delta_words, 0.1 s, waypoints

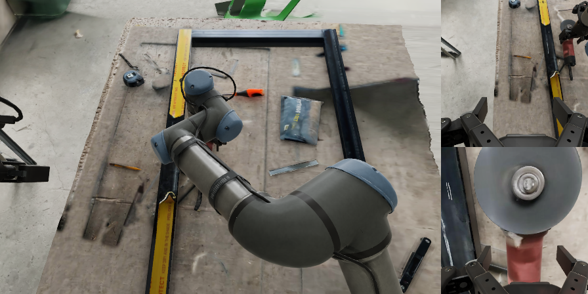R -55 965 617, 0 100 0, 100 0 -8, 87. L -371 580 320, 2 88 48, 100 2 -7, 87. Camera 1014, 0 84 54, 100 0 0

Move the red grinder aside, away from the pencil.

R right 1 down 21 tipaway 0
